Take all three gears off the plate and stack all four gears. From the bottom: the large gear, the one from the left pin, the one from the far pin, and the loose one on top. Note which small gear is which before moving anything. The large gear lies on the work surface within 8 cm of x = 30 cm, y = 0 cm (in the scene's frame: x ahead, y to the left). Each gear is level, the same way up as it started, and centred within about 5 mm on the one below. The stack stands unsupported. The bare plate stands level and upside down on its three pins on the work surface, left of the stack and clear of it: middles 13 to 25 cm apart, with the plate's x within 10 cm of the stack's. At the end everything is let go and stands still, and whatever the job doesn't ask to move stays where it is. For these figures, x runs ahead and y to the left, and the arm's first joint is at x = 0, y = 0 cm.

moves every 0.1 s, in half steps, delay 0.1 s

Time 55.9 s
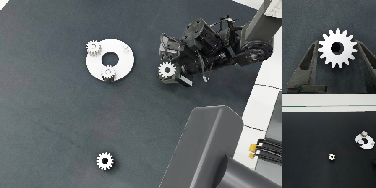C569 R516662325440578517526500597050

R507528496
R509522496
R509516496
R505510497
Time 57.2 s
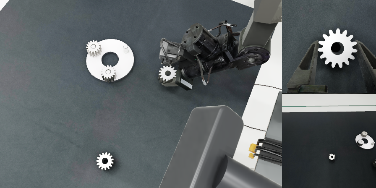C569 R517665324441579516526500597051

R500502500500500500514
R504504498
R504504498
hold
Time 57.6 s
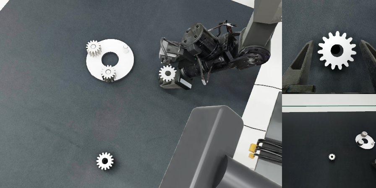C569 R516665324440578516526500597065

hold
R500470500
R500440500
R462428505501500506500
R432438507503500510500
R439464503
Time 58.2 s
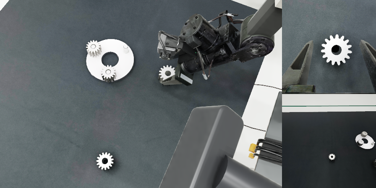C569 R512656325440579516525499597065

R438488502
R431502501
R428506500
R428510500
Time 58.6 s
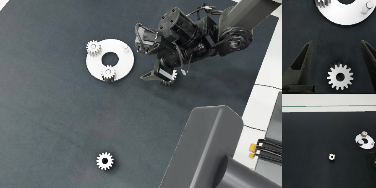C569 R499653325439578516525499597065

R428510500
R433510500
R457510499
R466508499
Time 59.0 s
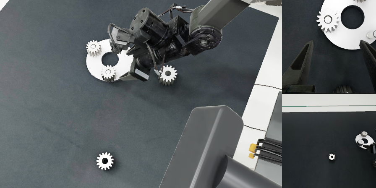C569 R487654325439578516524500597065

R467506501
R464504500
R471506501
R478506500
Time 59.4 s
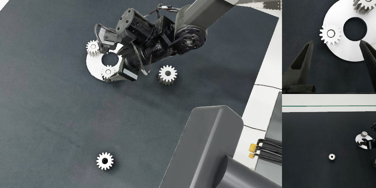C569 R482654326439578516524499597065

R481506498
R484504499
R484504499
R484504499
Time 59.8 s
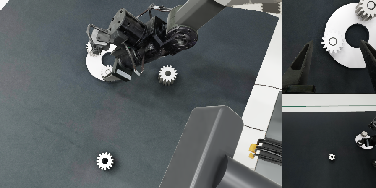C569 R478654326439578516524499597065

R486504498
R493504499
R497502499
hold
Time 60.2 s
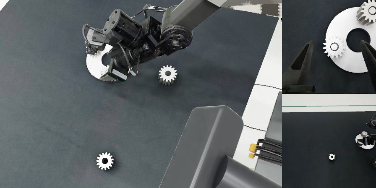C569 R477654326440578516524499597065

hold
R500518500
R500532500
R504540498
R506538499
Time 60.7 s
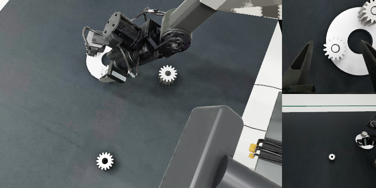C569 R476658325439578516525499597065

R504530500
R503524501
R503522501
R504520500
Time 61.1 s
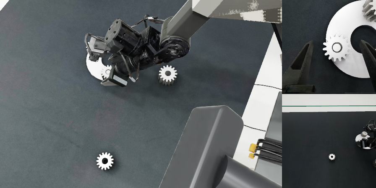C569 R477662325439578516525500597065

R504520500
R503518501
R503514501
R503508501
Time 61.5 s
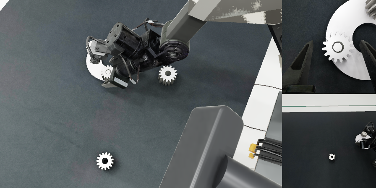C569 R477664325440578516525500597065

R503504501
R501504502
R501504502
R501504502
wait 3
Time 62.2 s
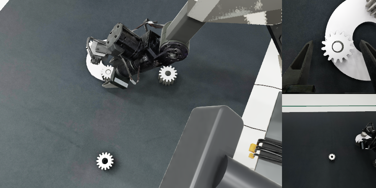C569 R477665325440578516525500597065

hold
R502500499500500500460
R500500500500500500460
R500498500500500500460
R500498500500500500460
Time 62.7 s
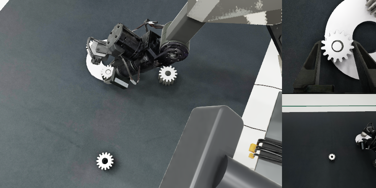C569 R477665325440578516525500597041

R500498500500500500460
R500498500500500500460
R494488501
R487476502
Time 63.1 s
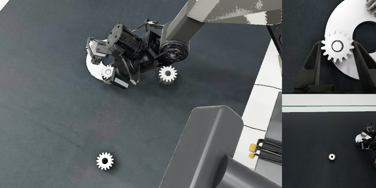C569 R477665325440579516525500597041

R488464504
R488454504
R490440503
R492434502501500506490
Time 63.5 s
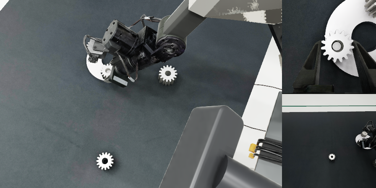C569 R477661325443581515524499597041

R494450501501500506490
R492468502502502508490
R495482503
R494488501
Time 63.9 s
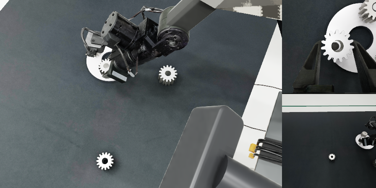C569 R477657325442580515524499597041

R496488500
R496486500
R496488502
R496492502
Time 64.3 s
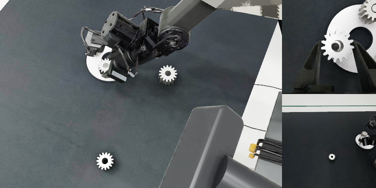C569 R477655325441579515524499597041

R498496501
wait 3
R529500499
R559498497
R562496498
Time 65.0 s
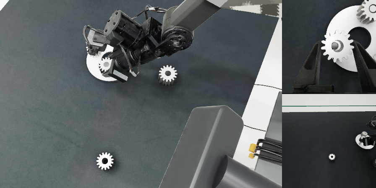C569 R481655325441579516525499597041

R561492501
R565490501
R576494500
R578494499
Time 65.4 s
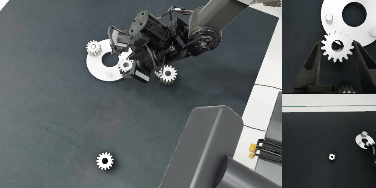C569 R496655324441579516525500597041

R579494501
R578492499
R572496500
R560500499
